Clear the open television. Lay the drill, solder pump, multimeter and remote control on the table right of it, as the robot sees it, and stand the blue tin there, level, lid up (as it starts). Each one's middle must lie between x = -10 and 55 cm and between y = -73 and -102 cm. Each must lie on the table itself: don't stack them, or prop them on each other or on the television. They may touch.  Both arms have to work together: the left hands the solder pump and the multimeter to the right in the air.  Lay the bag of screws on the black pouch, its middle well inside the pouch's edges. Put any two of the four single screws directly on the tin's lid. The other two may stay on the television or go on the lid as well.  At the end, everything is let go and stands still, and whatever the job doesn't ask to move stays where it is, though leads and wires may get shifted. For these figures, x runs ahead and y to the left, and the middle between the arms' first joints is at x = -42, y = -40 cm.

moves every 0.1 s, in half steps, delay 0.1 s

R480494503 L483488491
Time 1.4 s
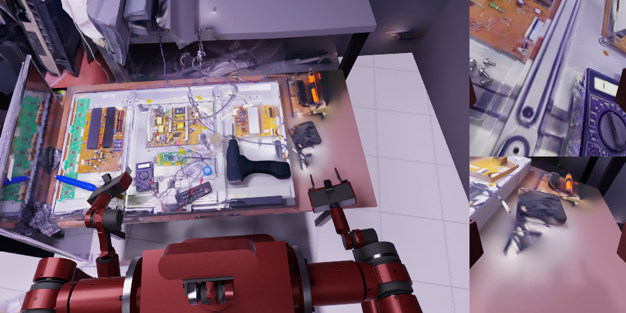C566 R584790360493533594595473517092e613777216 L377797363498565576586463535092e394791242

R462494504 L471482480
R425484508 L444478473488484501462
R399478512498498500500 L424478469478466503462
R383478517490484495494 L427486478472454504485
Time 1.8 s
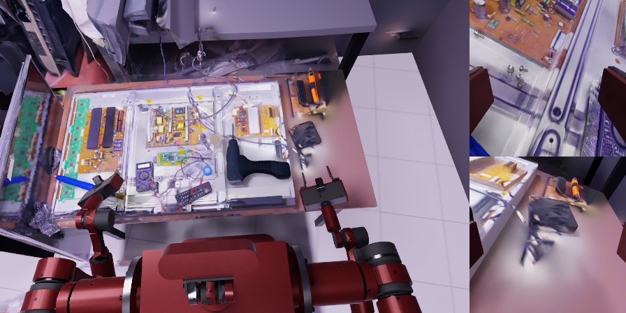C566 R573787361493533594595472517092e605781220 L367793358491569572583465544063e392791247

R379482519483470489494 L437496486468448504500
R403490518477460485500 L443500489468446504500
R425500516473452482500 L443498487468444504500
R439504516473450480500 L445502487468446504500
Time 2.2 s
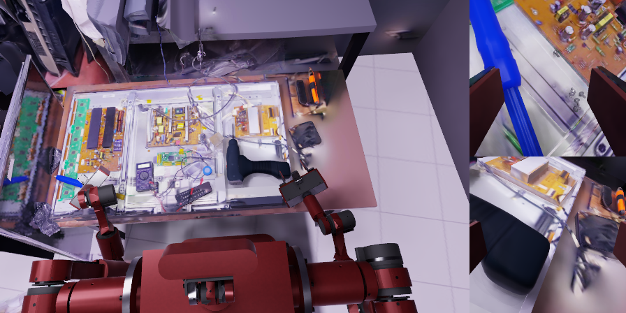C566 R550785364474547584585469543086e600788242 L352791354465582546559481579054e397788270

R441504517473450480500 L445506489470448504500
R441502515471450480500 L464524492480466503500
R439502514471450480500 L484540495488484501500
R439500514473448482500 L496532496492494502500
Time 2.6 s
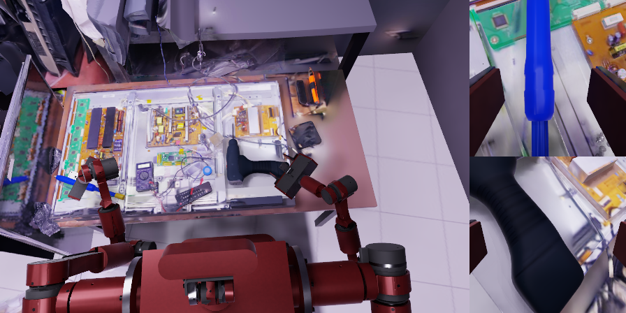C566 R538786367456569558557471577086e605787277 L342794353453586519532496595054e398782285

R439500514473448482500 L502512498
R439502512471450482500 L504504498
R437502512471450482500 L504504496
R439506510473452482500 L504504496
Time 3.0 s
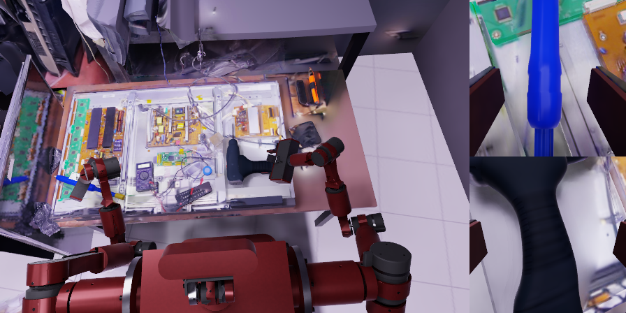C566 R526788370452584524521484597086e599777306 L342796353452586516530499595054e398783285

R441510509473454482500
R462524506483468489500
R478538503492484496500
R490528497496494500500
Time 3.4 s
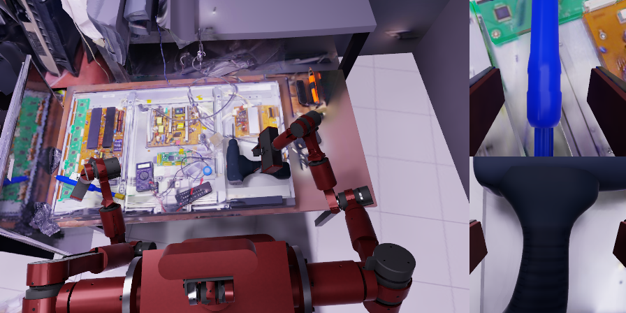C566 R516791373457590499493498600086e589767323 L342796353452586516530499595054e398783285

R494508496
R496502496
R496502496
R496502496
R498504496
hold
